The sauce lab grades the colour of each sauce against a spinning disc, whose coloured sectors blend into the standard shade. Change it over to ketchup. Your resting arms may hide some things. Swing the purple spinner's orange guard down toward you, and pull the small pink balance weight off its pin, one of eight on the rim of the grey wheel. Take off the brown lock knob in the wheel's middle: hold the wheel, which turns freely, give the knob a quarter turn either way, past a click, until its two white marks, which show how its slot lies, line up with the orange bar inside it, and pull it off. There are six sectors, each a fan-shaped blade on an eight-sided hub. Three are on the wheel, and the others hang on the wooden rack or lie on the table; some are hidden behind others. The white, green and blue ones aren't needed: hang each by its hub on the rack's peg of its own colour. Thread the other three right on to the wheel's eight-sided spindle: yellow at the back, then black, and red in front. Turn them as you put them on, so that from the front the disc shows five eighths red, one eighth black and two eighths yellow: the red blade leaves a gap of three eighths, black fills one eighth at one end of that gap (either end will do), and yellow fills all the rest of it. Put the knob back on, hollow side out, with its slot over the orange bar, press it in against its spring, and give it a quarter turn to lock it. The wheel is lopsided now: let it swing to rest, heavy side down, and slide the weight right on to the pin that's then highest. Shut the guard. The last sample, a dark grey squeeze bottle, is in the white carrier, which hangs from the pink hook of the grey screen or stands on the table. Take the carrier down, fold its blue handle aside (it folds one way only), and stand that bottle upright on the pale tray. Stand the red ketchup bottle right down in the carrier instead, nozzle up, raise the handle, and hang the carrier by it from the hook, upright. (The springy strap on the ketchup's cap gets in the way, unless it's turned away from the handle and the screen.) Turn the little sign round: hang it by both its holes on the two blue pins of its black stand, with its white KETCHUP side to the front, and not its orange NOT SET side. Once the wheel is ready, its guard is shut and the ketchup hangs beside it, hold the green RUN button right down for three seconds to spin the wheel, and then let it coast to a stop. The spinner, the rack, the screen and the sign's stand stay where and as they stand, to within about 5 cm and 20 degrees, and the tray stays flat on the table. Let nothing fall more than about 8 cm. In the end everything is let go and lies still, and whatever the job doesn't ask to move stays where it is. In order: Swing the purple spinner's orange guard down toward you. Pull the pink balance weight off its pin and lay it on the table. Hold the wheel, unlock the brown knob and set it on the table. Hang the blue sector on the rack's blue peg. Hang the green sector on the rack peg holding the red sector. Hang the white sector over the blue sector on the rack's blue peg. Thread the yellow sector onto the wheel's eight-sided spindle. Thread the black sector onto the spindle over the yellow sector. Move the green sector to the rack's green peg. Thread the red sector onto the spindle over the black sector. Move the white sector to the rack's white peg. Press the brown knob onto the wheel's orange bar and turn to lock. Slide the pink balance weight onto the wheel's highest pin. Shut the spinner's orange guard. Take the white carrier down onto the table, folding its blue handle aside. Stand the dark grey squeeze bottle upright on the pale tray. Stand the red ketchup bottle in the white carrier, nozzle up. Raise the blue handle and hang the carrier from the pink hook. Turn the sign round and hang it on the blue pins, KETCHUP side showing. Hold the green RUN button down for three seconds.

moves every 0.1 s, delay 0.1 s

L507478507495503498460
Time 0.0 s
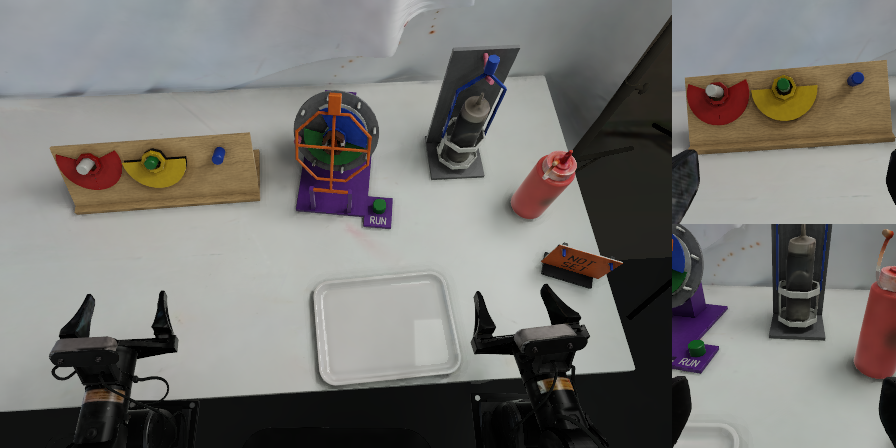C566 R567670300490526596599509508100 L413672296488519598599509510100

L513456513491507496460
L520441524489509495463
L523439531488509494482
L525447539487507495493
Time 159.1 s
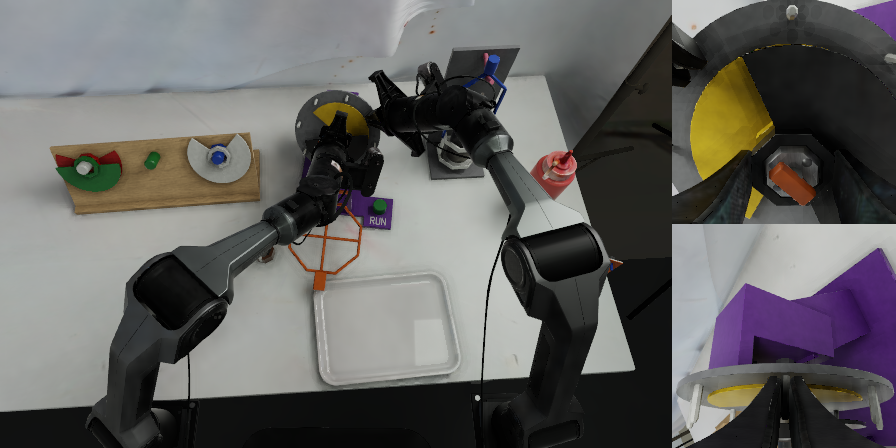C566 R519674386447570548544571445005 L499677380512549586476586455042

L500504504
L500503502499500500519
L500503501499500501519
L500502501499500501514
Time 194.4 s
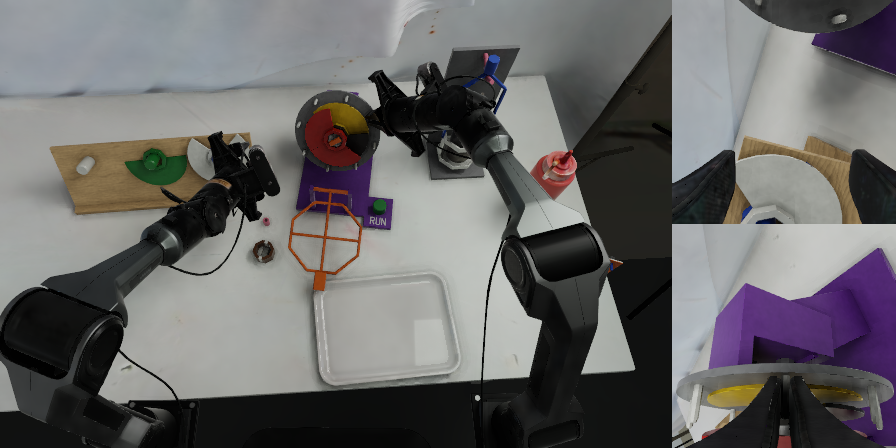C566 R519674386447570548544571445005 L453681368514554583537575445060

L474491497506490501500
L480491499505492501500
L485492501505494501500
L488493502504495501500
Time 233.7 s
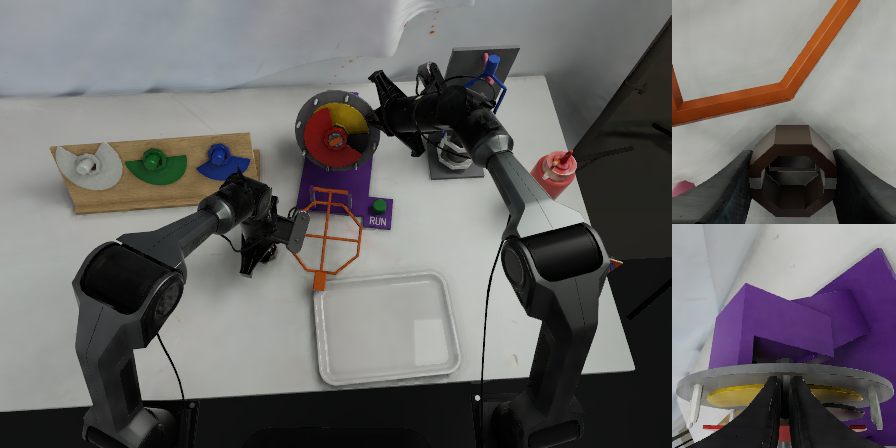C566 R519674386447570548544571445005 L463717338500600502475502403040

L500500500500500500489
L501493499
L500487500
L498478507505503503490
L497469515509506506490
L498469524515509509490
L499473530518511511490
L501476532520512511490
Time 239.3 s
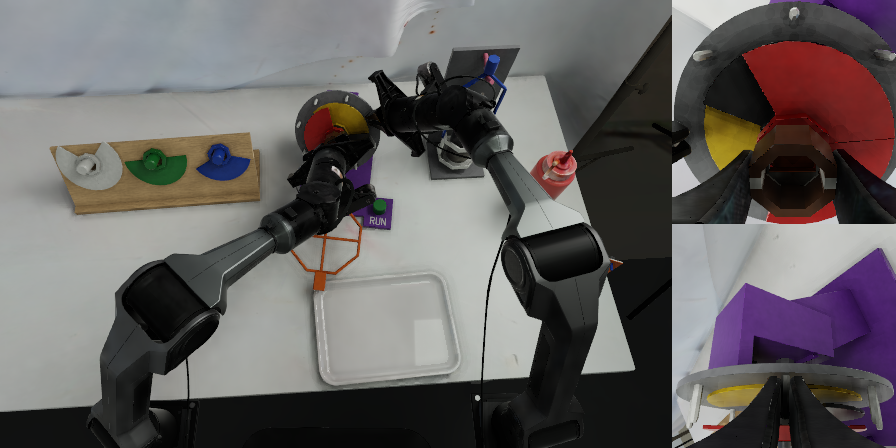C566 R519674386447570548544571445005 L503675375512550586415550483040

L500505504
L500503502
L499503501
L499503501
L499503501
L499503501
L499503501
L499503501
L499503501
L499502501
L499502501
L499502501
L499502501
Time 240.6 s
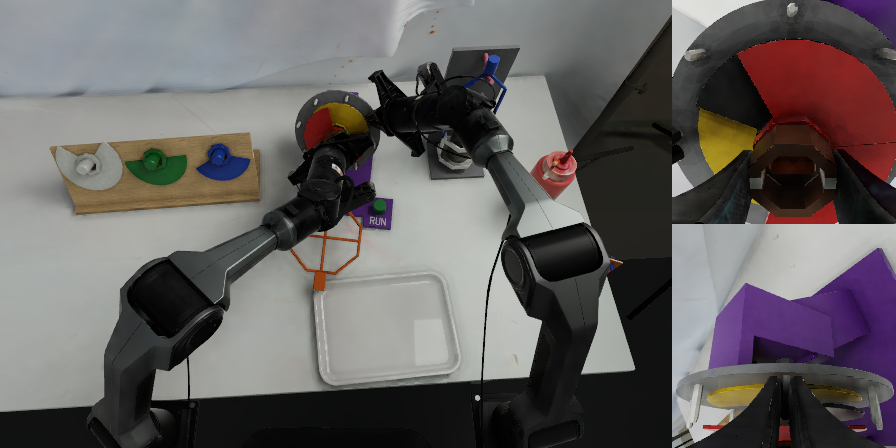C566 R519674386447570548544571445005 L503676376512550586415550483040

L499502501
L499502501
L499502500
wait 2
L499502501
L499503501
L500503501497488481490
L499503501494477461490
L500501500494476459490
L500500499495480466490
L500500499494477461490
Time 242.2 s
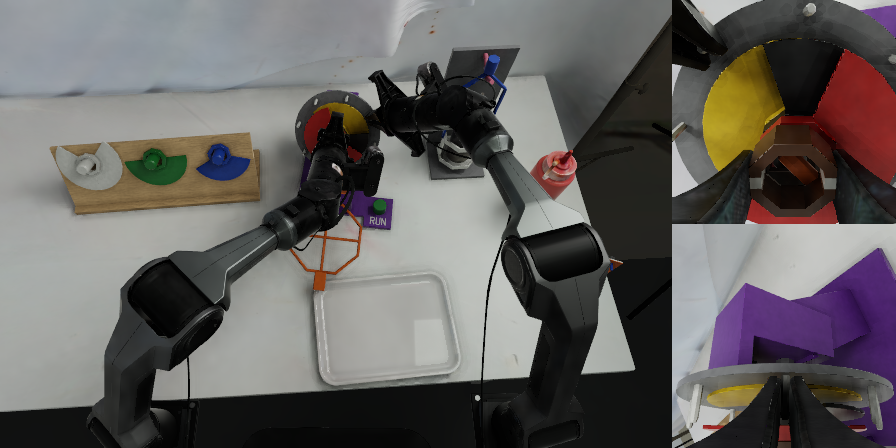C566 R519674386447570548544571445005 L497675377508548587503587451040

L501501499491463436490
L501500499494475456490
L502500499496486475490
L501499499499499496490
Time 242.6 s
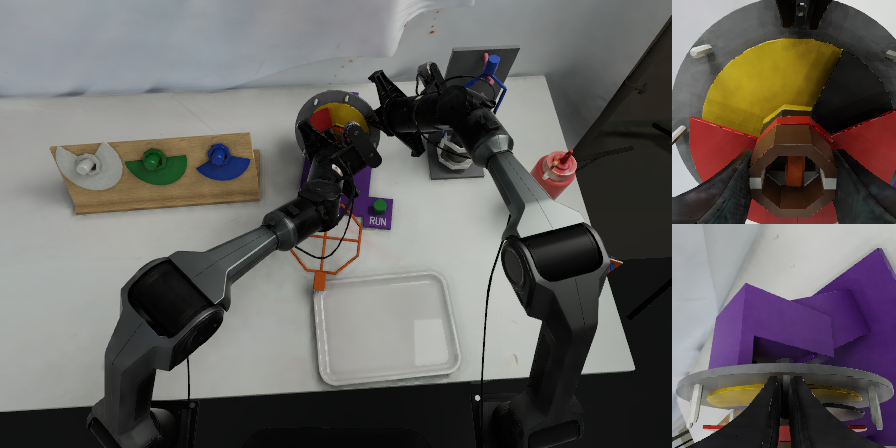C566 R519674386447570548544571445005 L494677376506550587558569457040

L501499500501506508490
L501499500501506508490
L501499500500504505490
hold
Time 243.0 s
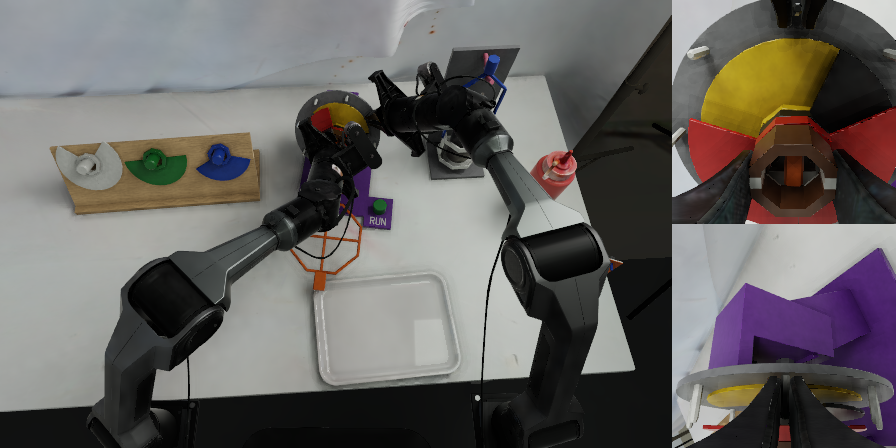C566 R519674386447570548544571445005 L494677376506549587551573455040

hold
hold
hold
hold
R500500500500500500530 L501499500500500499523
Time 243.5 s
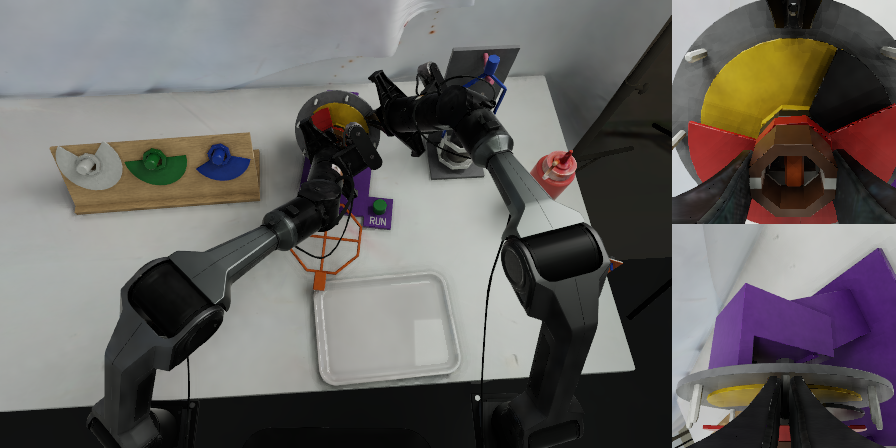C566 R519674386447570548544571445005 L494677376506550587551573454040

R500500500500500500530 L501499499500500499523
R501500501500501500522 L501498499500500499517
R504498505 L503496497
R505498506502503501500 L503495497
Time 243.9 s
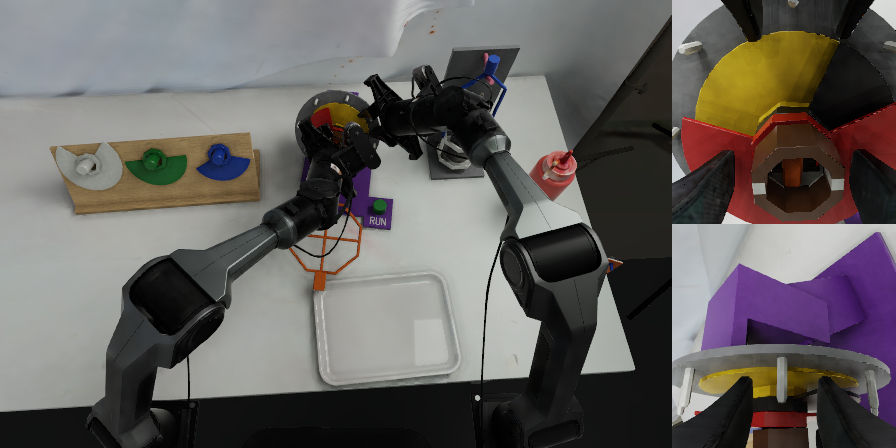C566 R517675384446571545546570445034 L494678377506550586551573454062

R505498505502503501500 L503495497
R505499505 L502496498
R504500503 L500490488
R503501502 L498485478
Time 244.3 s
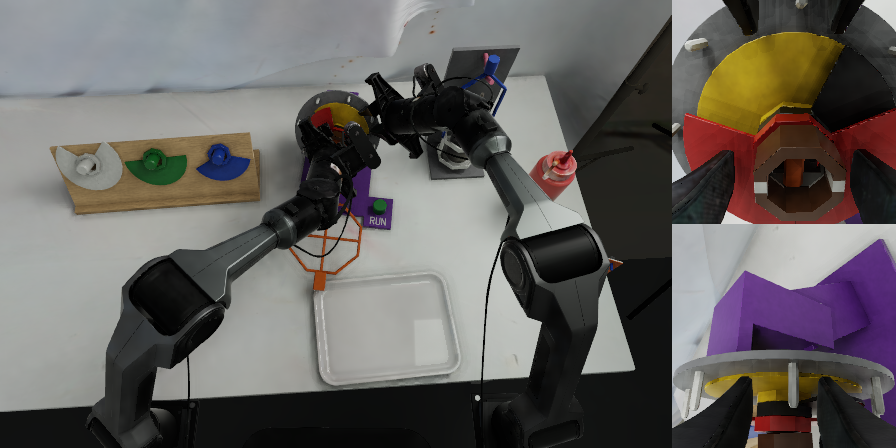C566 R518674385446570547545571446034 L494677376507550586551573454062

R510491494 L489490471494498499473
R517481486 L479499470488495499473
R529479484504501496500 L471513476481493500484
R536482485508502492500 L468522481477492501500
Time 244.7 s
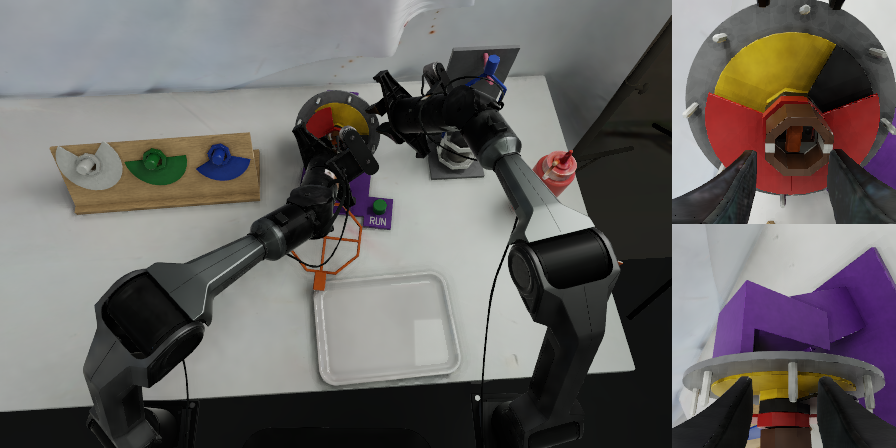C566 R523669383447569549543572446034 L491674368507557582554567449036

R527491490507501493500 L475520488483494501500
R529499496510502489500 L475521490482494501500
R533504499513503486500 L474521490481494500500
R538504501516504483500 L471523488477493500500
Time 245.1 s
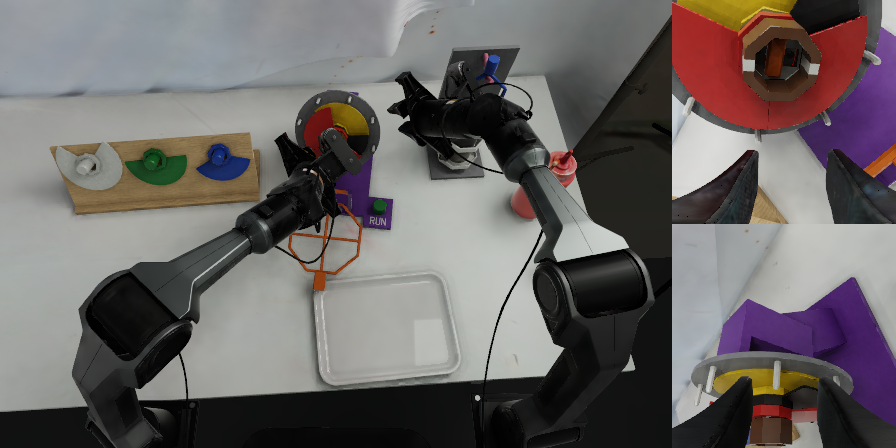C566 R534667380457568559549573452034 L481682363500575566559553440036

R540502503517504481500 L468525487475492499500
R538499505517503480500 L469526486475492499500
R537497505517502480500 L469528486474493499500
R535496506517502480500 L470530485474493500500
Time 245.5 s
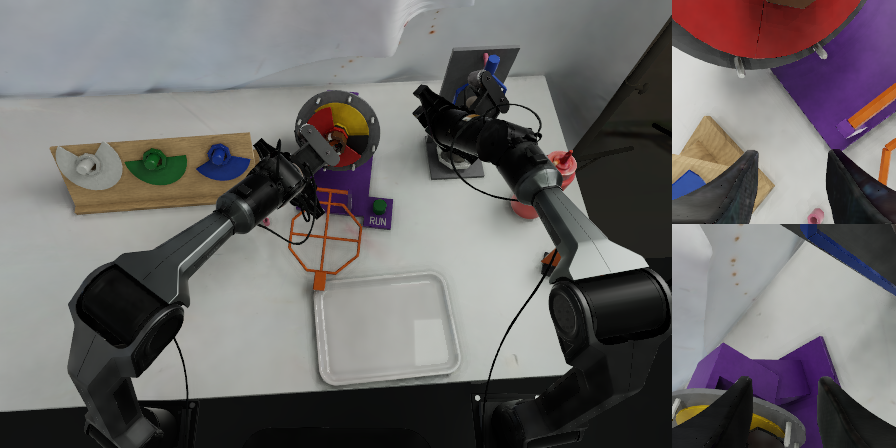C566 R545666380470564571560571462034 L472688360497588548566537435036

R534495505517502480500 L470530484474493499500
R532493505517501479500 L470529484474493499500
R531492505517501480500 L470529484474493499500
R526489503516500480500 L473534485474494499500
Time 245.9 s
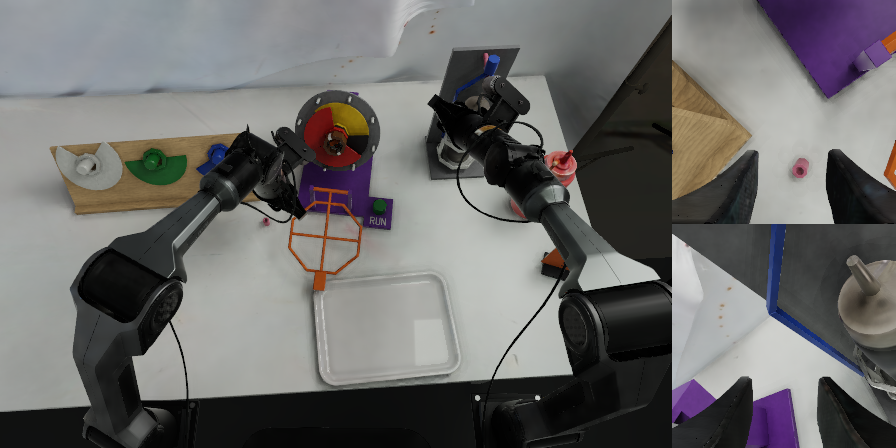C566 R555664381484554583573562473034 L463697355496597522573518434036

R522486501516500481500 L476539485475495500500
R513489500511500485500 L484531488483497500500
R512487499512500485500 L492519491490499500500
R513487498513500484500 L497508495495501500500
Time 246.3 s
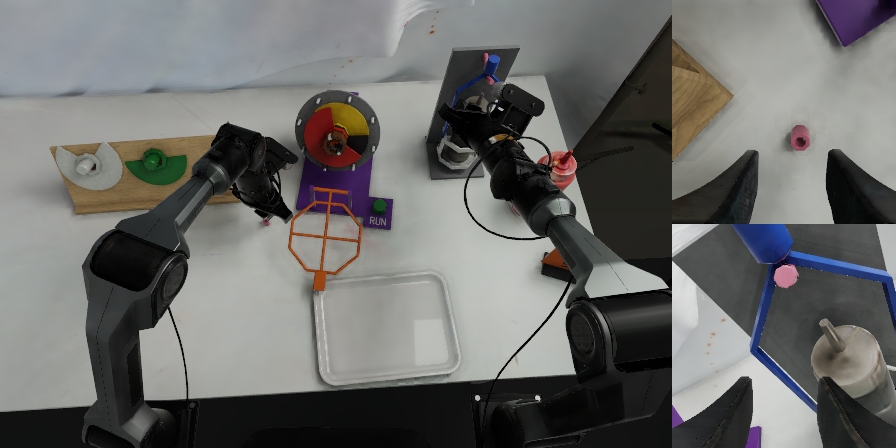C566 R561660381491543590583553482034 L456706352496600504577505436036

R512484497515498482500 L499504497497501500500
R511482498516497480500 L499504497
R510480498516497480500 L499505497
R509480498517497480500 L499504497
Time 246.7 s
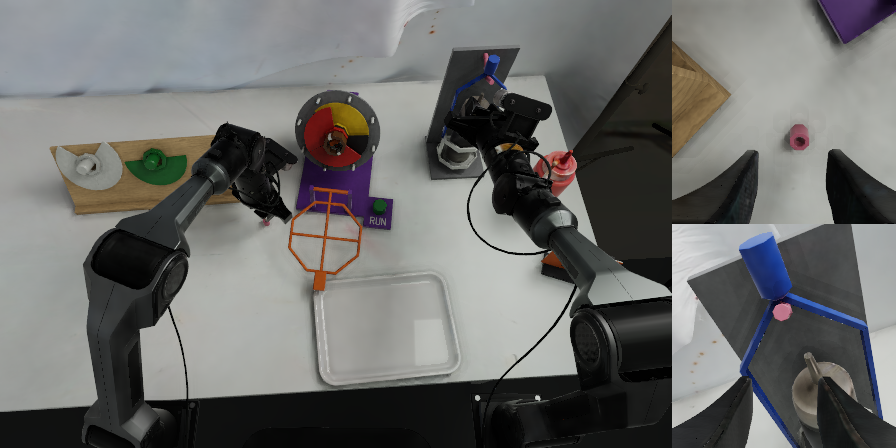C566 R565655380497529596592539492034 L457706352496600503576504435036

R507480500516497480500 L499503498
R505481502516496480500
R502486502511497486500
R499492505508497490500
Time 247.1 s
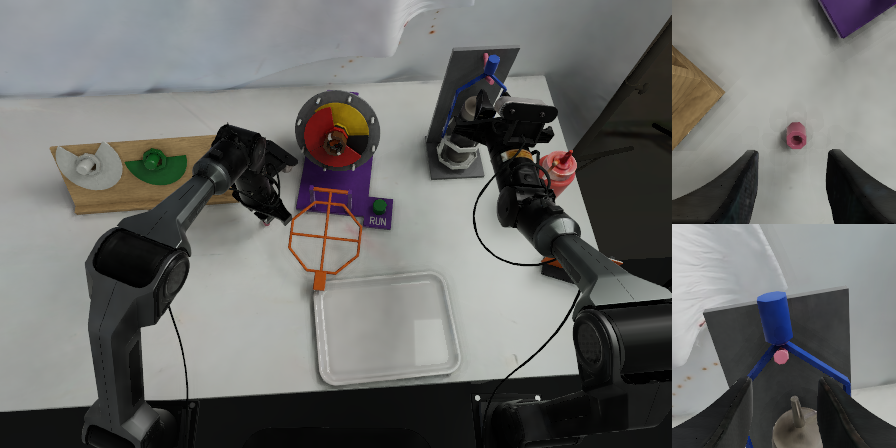C566 R567647379498511599598521500034 L457707352496600501576504435036

R498498508504498492500
R498501510503498493500
R498501512503498493500
R498498512504498494500
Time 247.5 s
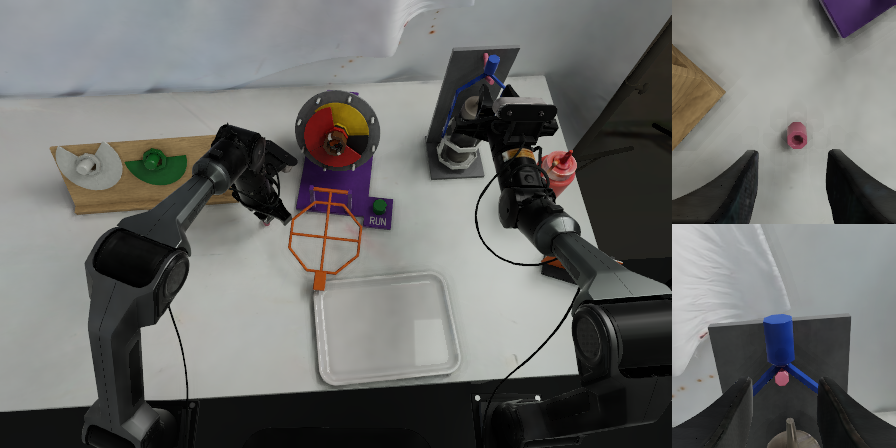C566 R566647381497508600599516502034 L456707352496600501576504435036

R498496512504498494500
R498497510503499495500
R498499507502499496500
R498501505501499497500
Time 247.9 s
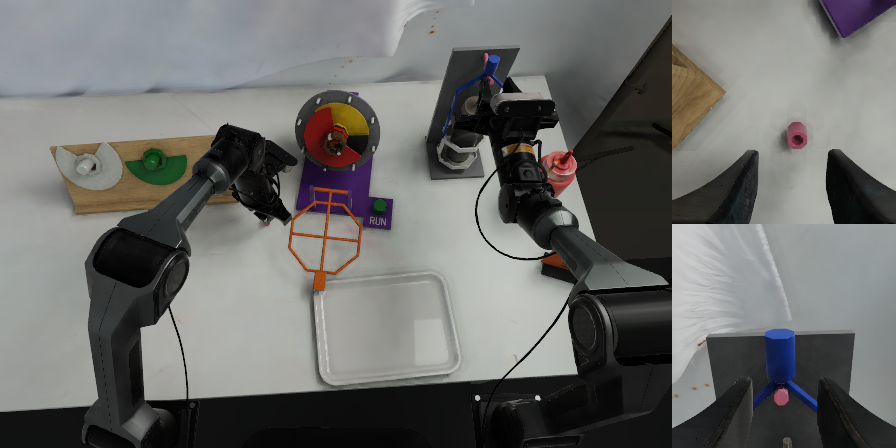C566 R566645382496505600599512503034 L456707352496600501576504435036

R498502505
R498503505
R498503504
R498502503
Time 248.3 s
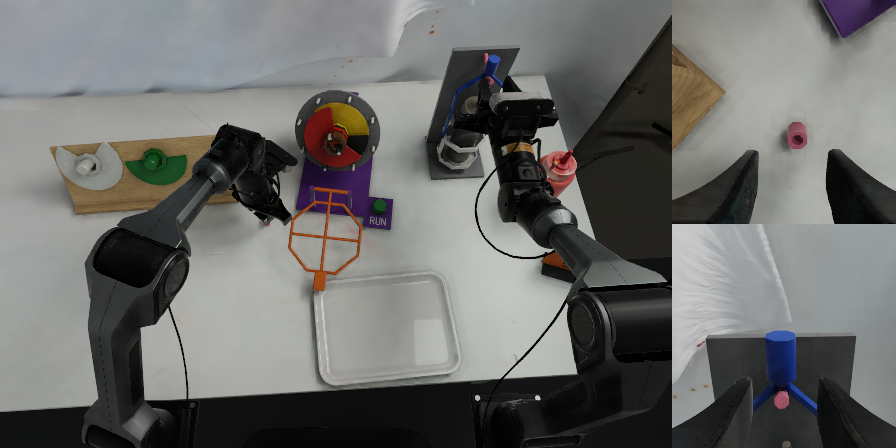C566 R566646383496505600599511503034 L456707352496600501576504435036

R499500502
hold
hold
hold
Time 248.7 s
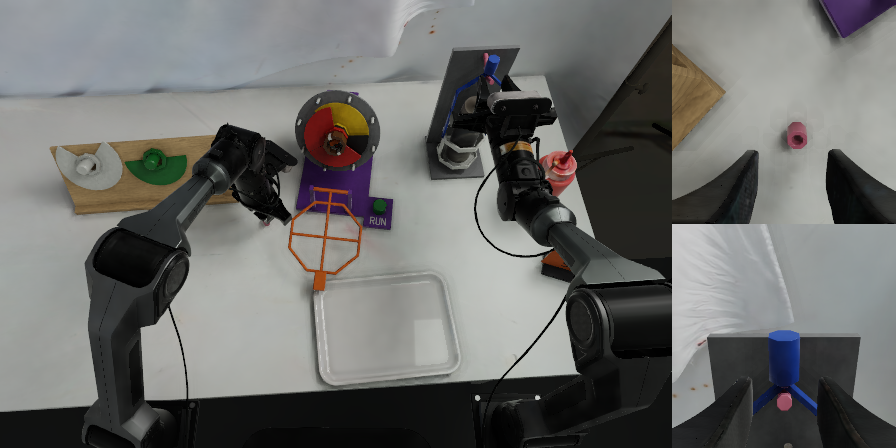C566 R566646384496504600599510504034 L456707352496600501576504435036

hold
L501508500500499500500
L501516501500498499500
L502523500499498499500
L503526500499497499500
L502521501500497499500
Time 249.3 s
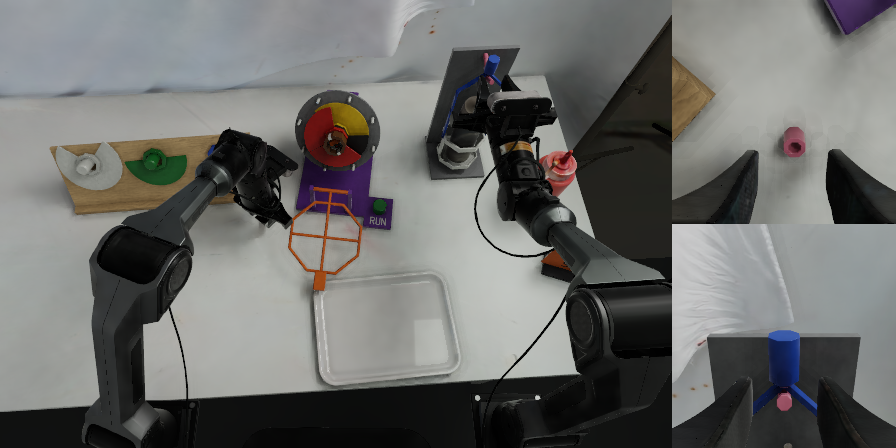C566 R566646384496504600599510504034 L457713351496600499577502436036

L502516502501497499500
L502510502
L502506502
L501503501
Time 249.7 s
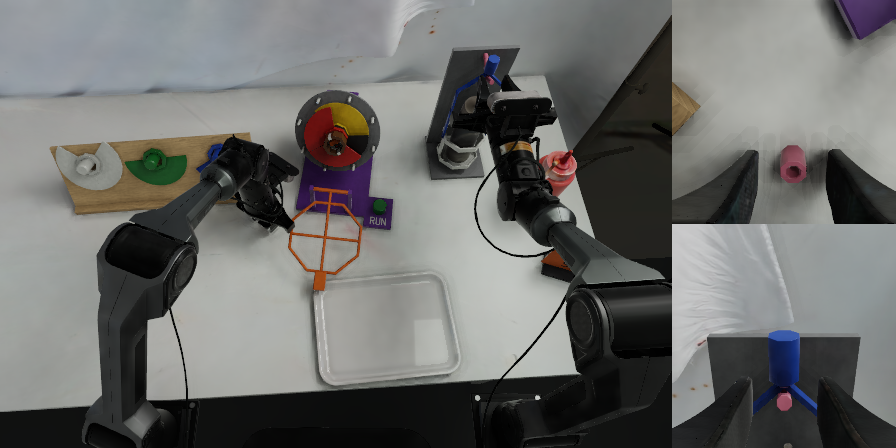C566 R566646384496504600599510504034 L457717351497600499578502437036

L501502501
L501502501
L501501501
hold
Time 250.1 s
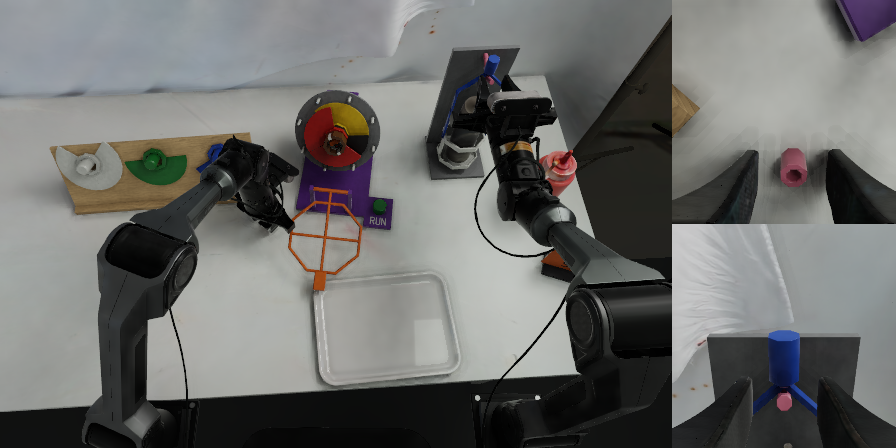C566 R566646384496504600599510504034 L457717351497600499578502437036

hold
L501501500500500500473
L501500500500500500473
L501500500500500500484
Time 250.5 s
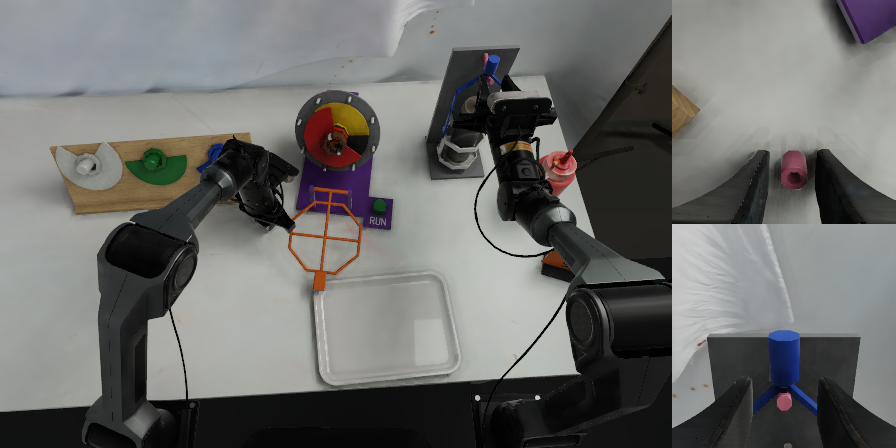C566 R566646384496504600599510504034 L457717351497600499578502438013

hold
hold
hold
L500493500500500500504
L500487500
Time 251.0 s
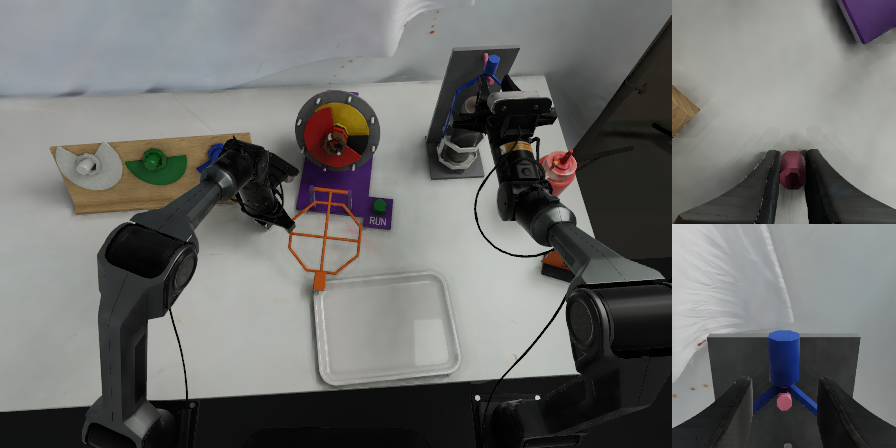C566 R566646384496504600599510504034 L457717351497600499578502438013

L499480501
L500472502
L500476502
L500483501
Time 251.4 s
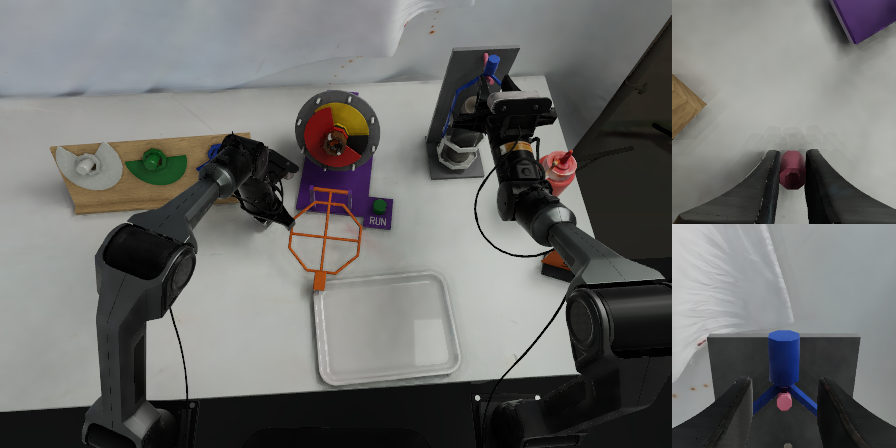C566 R566646384496504600599510504034 L457713351497600499578502438013

L499490501
L499492501
L499493501
L499492501
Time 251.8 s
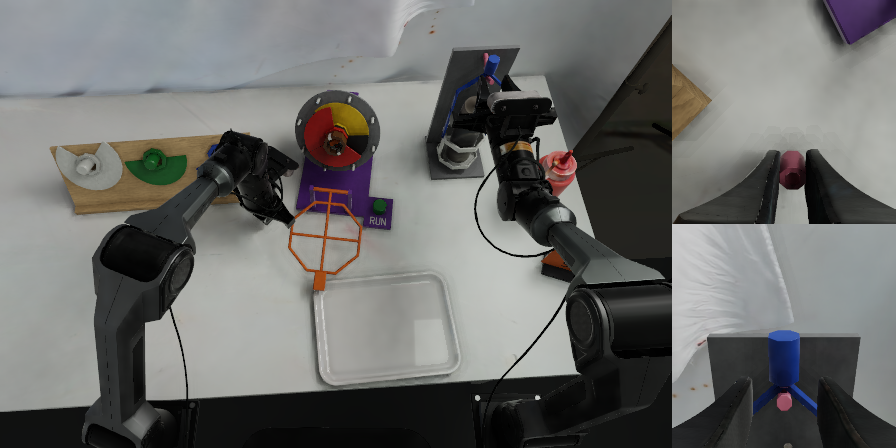C566 R566646384496504600599510504034 L457712351497600499578502438013

L499493501
L499495501
L499498501
hold
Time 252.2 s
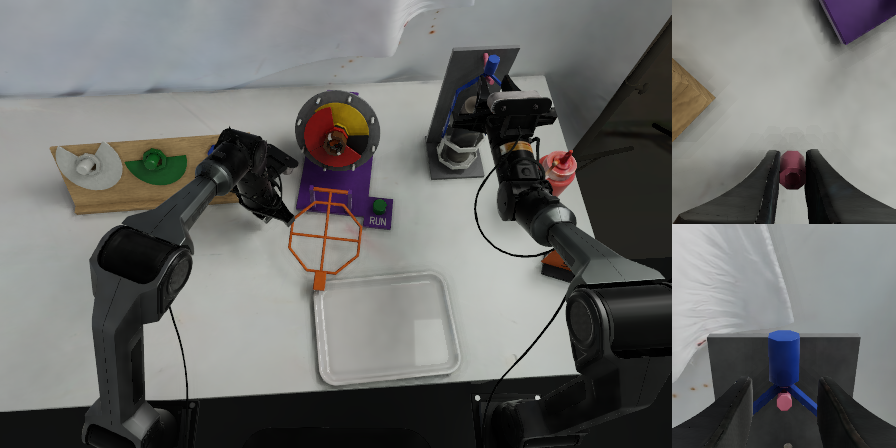C566 R566646384496504600599510504034 L457710351498600500578502438013

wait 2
L505491511507498502500
L510482522514496505500
L515472530520495505500
L519467533523495505500
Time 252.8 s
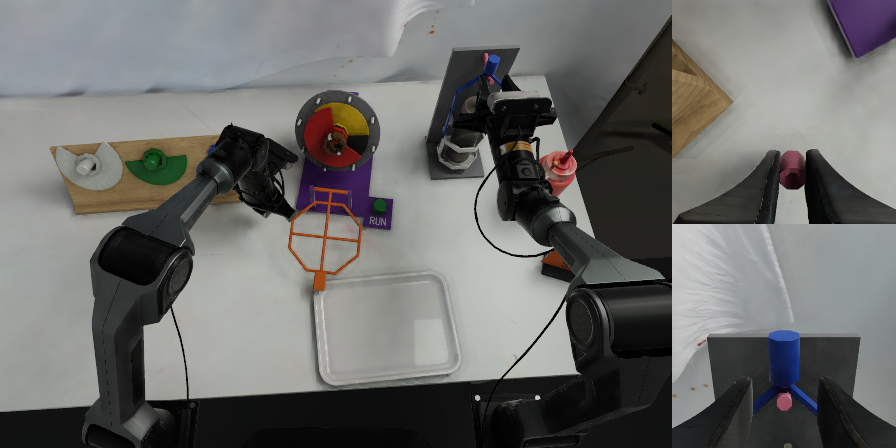C566 R566646384496504600599510504034 L458706355493599509581511442013

L522464533524494502500
L523462532524494501500
L525461529524494499500
L527460528524495497500
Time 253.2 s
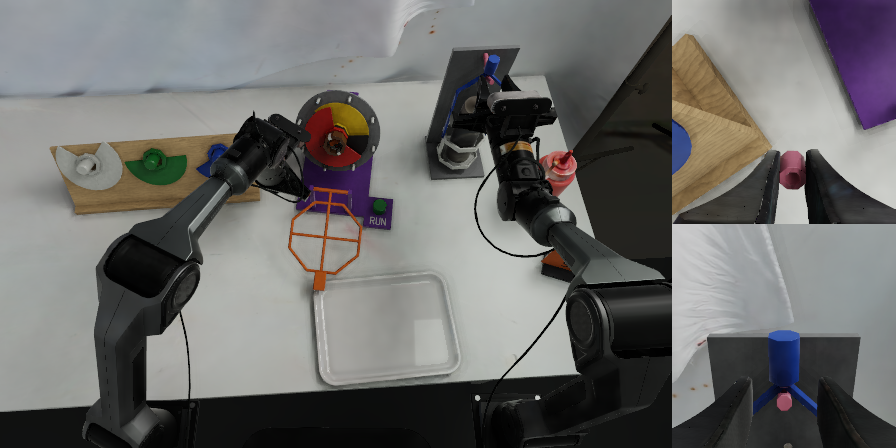C566 R566646384496504600599510504034 L464694365488594532584527453013

L530461526524496496500
L531460525525496495500
L534461523525497493500
L535461521525498492500
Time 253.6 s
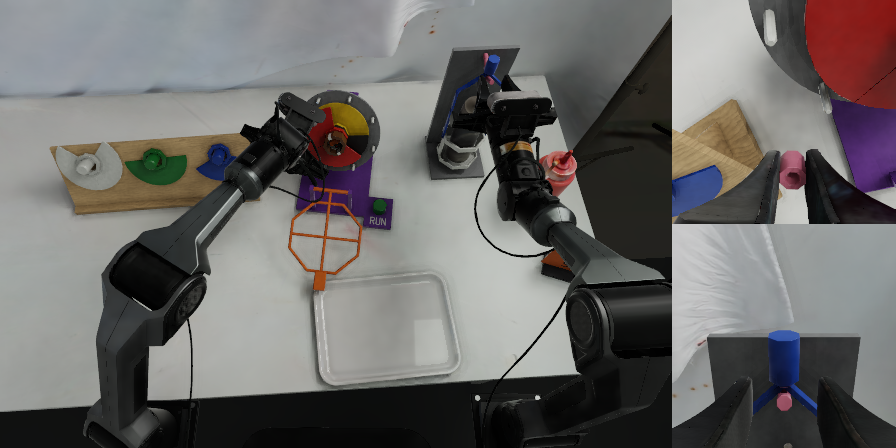C566 R566646384496504600599510504034 L472682372489583554587534466013

L539461519524499490500
L541461517523500489500
L545460512522502487500
L548460508522504486500
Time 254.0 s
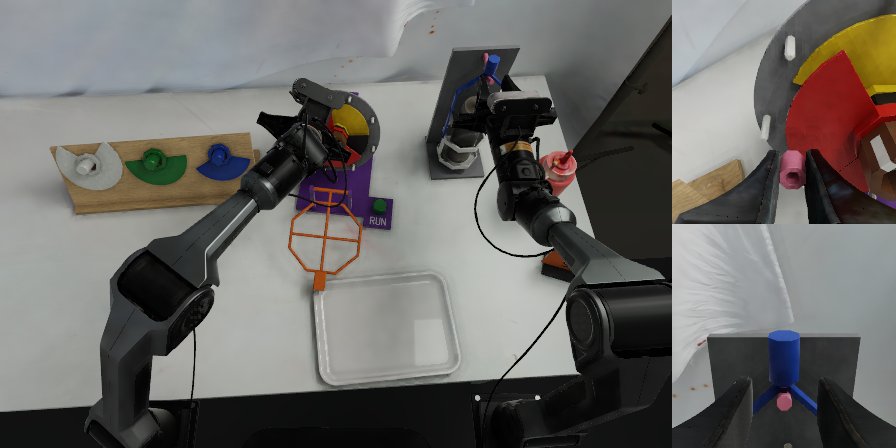C566 R566646384496504600599510504034 L483672377494569572591533476013

L544469507518505488500
L536477507513506490500
L528485507509505493500
L523493507507504495500
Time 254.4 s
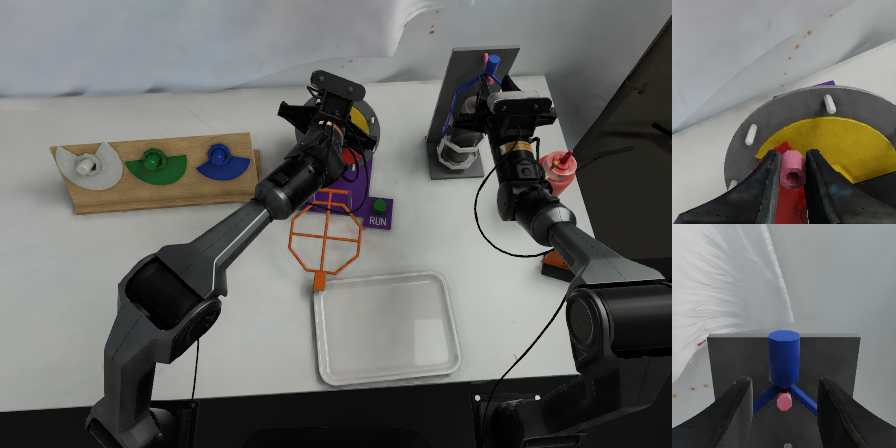C566 R566646384496504600599510504034 L493663380504556583594526478013

L521498505505504496500
L518500503504504497500
L514502504502503498500
L510503505502502499500
